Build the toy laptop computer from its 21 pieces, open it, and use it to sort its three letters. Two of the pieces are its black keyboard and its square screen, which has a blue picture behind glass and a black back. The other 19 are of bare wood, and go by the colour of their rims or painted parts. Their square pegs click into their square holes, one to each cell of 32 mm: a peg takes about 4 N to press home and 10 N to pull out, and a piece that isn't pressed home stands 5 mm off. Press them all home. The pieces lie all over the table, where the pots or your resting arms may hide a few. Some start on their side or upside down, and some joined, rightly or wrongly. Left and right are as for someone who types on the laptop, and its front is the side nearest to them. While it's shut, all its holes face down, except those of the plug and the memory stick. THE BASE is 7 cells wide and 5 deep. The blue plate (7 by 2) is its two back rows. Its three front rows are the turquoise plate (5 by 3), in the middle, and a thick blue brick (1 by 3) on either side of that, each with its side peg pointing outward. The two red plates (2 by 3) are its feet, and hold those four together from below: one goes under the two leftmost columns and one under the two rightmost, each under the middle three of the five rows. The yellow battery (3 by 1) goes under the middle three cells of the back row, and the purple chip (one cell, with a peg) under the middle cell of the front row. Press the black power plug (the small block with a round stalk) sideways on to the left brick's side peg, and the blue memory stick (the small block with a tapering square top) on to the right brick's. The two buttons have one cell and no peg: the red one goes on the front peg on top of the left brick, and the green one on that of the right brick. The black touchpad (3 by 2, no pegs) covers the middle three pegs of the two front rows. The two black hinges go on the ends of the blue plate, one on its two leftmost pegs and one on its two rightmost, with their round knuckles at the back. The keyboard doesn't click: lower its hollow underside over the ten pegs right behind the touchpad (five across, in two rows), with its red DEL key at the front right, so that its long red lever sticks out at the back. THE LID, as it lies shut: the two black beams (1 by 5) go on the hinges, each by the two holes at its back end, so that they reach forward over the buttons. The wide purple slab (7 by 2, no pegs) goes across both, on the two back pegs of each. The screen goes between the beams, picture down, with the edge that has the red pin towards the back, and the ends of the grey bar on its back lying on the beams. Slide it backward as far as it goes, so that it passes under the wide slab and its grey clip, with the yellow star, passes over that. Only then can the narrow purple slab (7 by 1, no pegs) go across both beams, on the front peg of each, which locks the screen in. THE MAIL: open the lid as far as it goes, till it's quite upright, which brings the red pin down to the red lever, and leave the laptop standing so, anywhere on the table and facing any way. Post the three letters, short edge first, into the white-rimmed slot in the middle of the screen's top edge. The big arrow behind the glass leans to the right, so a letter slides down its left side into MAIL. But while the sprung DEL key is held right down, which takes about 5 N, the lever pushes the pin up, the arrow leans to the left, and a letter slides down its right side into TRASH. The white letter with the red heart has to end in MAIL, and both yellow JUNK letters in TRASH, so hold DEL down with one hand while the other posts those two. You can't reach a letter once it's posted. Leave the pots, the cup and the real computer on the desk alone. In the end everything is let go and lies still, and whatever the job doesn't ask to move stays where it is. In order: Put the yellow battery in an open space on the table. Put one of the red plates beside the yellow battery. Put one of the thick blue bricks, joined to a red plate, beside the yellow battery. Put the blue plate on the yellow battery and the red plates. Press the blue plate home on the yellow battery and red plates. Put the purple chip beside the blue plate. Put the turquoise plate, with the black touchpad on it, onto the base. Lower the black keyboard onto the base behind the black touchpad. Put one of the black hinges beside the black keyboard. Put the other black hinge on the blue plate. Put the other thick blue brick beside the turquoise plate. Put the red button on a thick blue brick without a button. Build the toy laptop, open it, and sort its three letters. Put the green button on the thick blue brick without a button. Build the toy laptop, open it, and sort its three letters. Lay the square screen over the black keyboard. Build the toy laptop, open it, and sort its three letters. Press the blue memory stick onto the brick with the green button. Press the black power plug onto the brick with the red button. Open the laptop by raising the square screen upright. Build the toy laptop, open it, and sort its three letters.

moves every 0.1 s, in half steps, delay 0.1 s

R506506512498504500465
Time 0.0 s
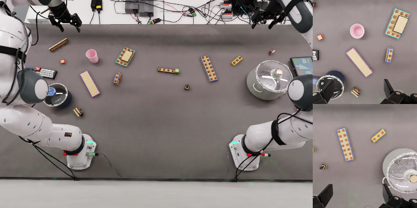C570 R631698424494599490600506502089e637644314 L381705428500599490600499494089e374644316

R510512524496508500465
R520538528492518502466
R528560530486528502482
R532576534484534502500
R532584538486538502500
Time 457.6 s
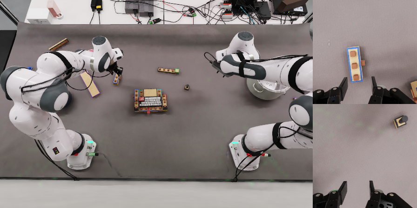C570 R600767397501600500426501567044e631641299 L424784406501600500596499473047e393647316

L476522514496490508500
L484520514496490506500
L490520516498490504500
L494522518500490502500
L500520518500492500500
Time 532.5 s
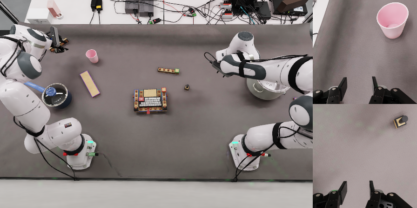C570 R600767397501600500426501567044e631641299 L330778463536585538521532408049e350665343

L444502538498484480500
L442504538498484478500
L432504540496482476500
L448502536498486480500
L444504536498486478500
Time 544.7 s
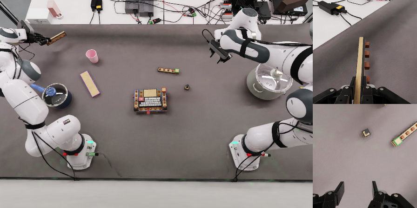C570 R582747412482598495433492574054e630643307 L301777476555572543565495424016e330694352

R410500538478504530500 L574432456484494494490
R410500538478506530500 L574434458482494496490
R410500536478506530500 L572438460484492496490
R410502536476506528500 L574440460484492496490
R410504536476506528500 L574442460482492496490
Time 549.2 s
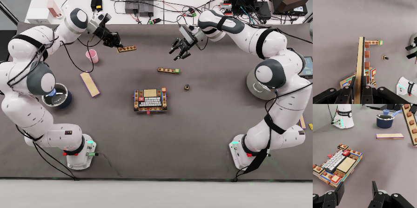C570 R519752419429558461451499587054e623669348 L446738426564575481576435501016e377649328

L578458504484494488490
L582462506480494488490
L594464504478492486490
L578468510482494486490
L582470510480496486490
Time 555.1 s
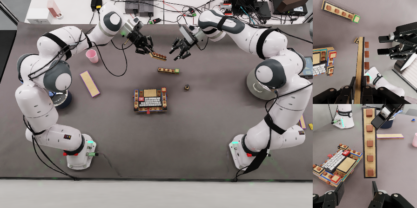C570 R519751419429558461451499587054e623668348 L494736412569560461572440535016e389659339

L528522496492498500490
L524516500494496500490
L520512502496496502490
L518510502496496502490
L514506502
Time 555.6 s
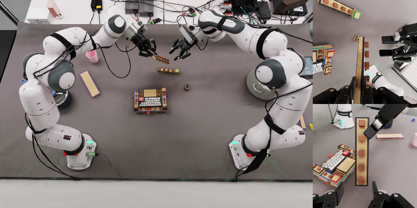C570 R519751419429558461451499587054e623668348 L498740410569558458572442538016e391661341

L516504502
L516502502
L514500502
L510500504
L508500506
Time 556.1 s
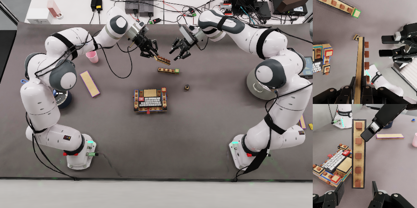C570 R519751419429558461451499587054e623668348 L500740409569558457572442538016e392662342

L506500506
L506502506
L504502506
L504502504
L504502504
L504502504
L504502504
L504502504
L504502502
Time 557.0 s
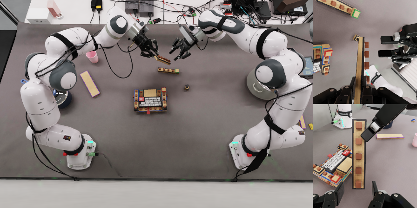C570 R519751419429558461451499587054e623668348 L500740410570558458572442539016e392662342

hold
hold
hold
L496502500
L494502500
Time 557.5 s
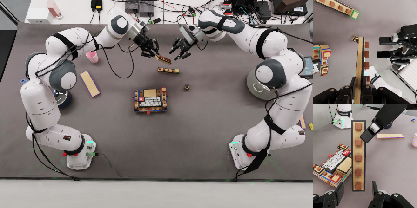C570 R519752419429558461451499587054e622669348 L501740410570558459571442539016e392662342

R494508494498498498500 L494502500
R488516490 L494502500
R480522484496498498500 L496502500
R472526480496498496500 L496502500
R468528480496498496500 L496500498
R468528484 L496500498
R472526490 L496500498
R474522494 L496500498
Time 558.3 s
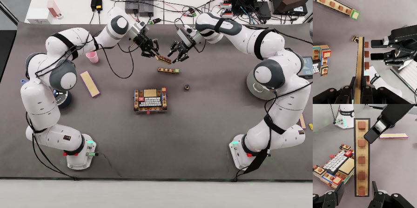C570 R516755415430558459449501586054e621669348 L501740410570558459571442539016e392662342

R476520496 L496500498
R476518496 L496500498
R474516496 L496500498
R472516498 L496502498
R474512500 L496502498
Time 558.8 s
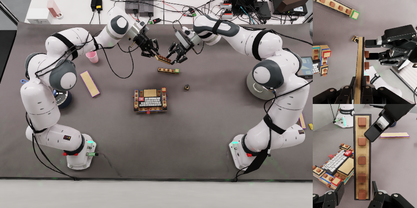C570 R514757414431559459449501586054e620670348 L501740411570558459571442539016e392662342

R476510502 L496502498
R480508502 L498502498
R482508504
R482506504
R482506504
R482506504
R482506504
R482506504
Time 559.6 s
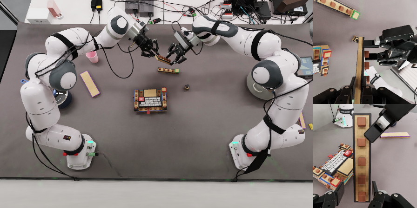C570 R513757413431559459449501586054e620670349 L501740410570559459572442539016e392662342

R484506504
R488504506
R494502506
R498500506
R502500506
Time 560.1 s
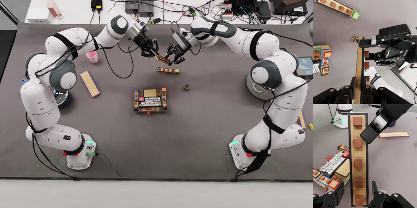C570 R511758413430559459450502587054e619671349 L501740410570559459572442539016e392662342

R502498504
R502498504
R502498504
R502498504
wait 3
R502502500502498498460
R504502498502498498460
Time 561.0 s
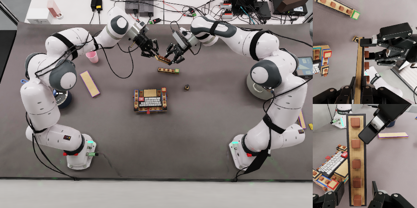C570 R511758414430558459450501587053e619671349 L501740410570559459572442539016e392662342

R504502498502498498460
R504502498502498498463
R504502498502498498469
R504502498502498498469
R504502498502498498469
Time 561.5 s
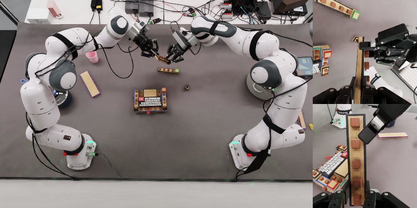C570 R511758414430559459450501587032e619671349 L501740410570559459572442539016e392662342

R504502498
R504502498
R504502498
R504502498
R504502498
R504502498
R504502498
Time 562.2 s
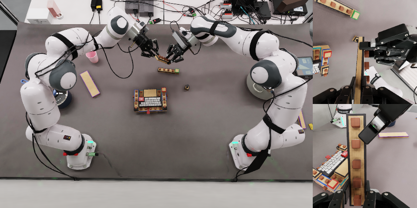C570 R511758414431559459450501586032e619671349 L501740410570559459572442539016e392662342

R504502498
R504502498
R502502498
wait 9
L498498500500498500519
L498498500500498500519
L498498500500498500519
L498500500500498500508
R498494502
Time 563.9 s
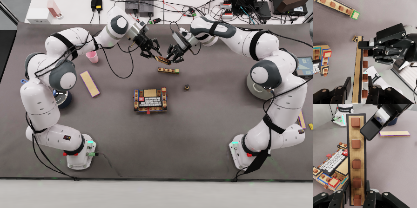C570 R512759414432560459449501586032e619671349 L501740410570559459572442539035e392662342

R498492504 L498504498
R498492504 L498506498
R498492504 L498504500
R498492504 L498504500
R498492502 L500504500
R498492502 L500504500
R496494502 L492486514502498498500
R496494502 L484466526506496498500
R496496502 L466446536508496498500
R496496502 L452432542508496498500
R496496502 L458444532
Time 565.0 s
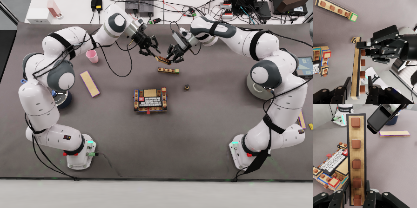C570 R512759414432560459449501586032e619671349 L497734414571560462570440538034e390660340

R496496502 L446450526506502504500
R498496502 L438458522506504508500
R498496502 L440466518506504510500
R498482490500502498490 L428472518508504514500
R500468480500502496490 L418480516510504518500
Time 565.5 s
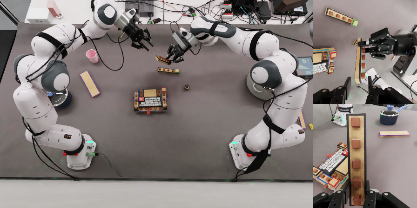C570 R512759414431560459449501586032e619670349 L486725418568564465573441535034e387656336

R500462474500502494490 L420486514510504518500
R502466460496506486490 L416490512512504522500
R502474452492510480490 L410498508514504526500
R504484452492512480490 L420502504512504524500
R506496454492516476490 L416506502512506526500
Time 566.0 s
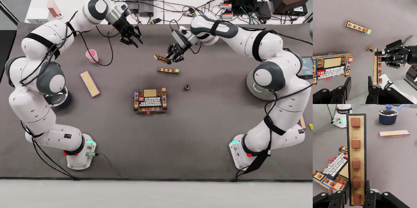C570 R511752410433563460453507588032e619666344 L470723421557576470582449527034e384653332

R508504456490520470490 L410512500514506526500
R510508460490518470490 L416514498512506524500
R512510460492520470490 L412518496514506524500
R512512460492522468490 L408520494514508526500
R514514464492520470490 L414520494514510524500
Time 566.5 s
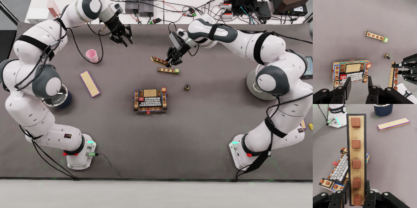C570 R510751403438569463467520592032e617660338 L454725422542587476590462521034e383649327

R514514462492520470490 L412522496514512524500
R512512464492522470490 L410526496516512524500
R512514466494522470490 L414530498514512524500
R512514464494522470490 L414536498514512522500
R512514464494522470490 L414542498516512522500
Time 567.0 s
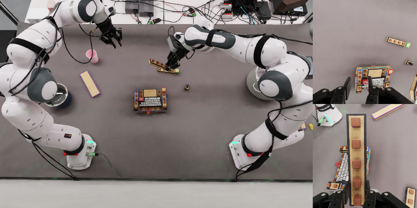C570 R510752397445576467485530594032e616656332 L437728421526595481596477514034e381647321

R512514464496522472490 L414546498516514522500
R512514464496524472490 L414550502516514524500
R512514464496526472490 L414552504516514524500
R512514466496524472490 L422550508514514522500
R512516460496528470490 L430544522518514518500
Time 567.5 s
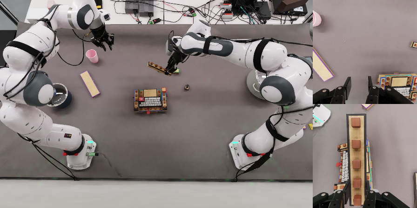C570 R510754391452583471506536593032e614653327 L420736421509599487599492507034e380645317

R512518458494532468490 L434538538522516518500
R512520452496538466490 L452524542522514512500
R510520450496540466490 L470512538518512508500
R510520450496540466490 L486504526512508504500
R512520450498540466490 L494500516508506502500
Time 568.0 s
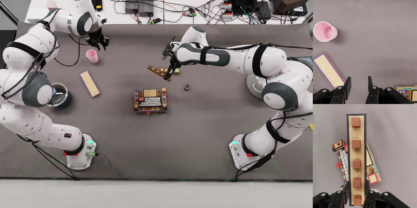C570 R509757383462589476535538586032e613651321 L412741427500600497600500502034e379644316

R512520452498542468490 L498500510506506500500
R512522454500542468490 L498502508504506500500
R510524452500544470490 L498504508504506500500
R510524454502544470490 L498504508504506500500
R510526454502544472490 L498504508504506500500
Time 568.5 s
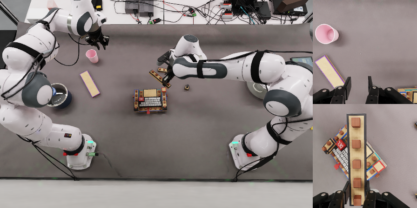C570 R509761373473595482564532570032e611649316 L412740427500600498600500502034e379644316

R510526454504544472490 L498504508504506500500
R510528454504544474490 L498504508504506500500
R508530454506544474490 L498504508504506500500
R508534454506544476490 L498504506
R508536456508544476490
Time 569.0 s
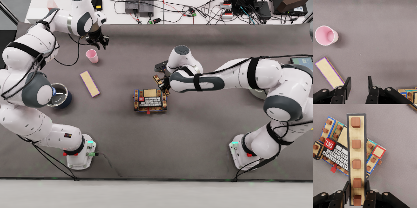C570 R508766364485598488586519547032e609649312 L411740428500600499600500500034e379644316

R510546454508544476490
R512556454508546474490
R510546470506532482490
R506552478506526484490
R506554486508524486490
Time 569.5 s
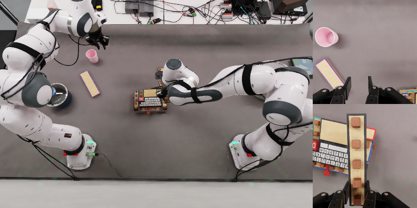C570 R510773354495600492597507522032e606649310 L411741429500600500600500499034e379644316

R506556490508524486490
R502548490506518488490
R498542492506514490490
R496538498508510494490
R494534502508510494490
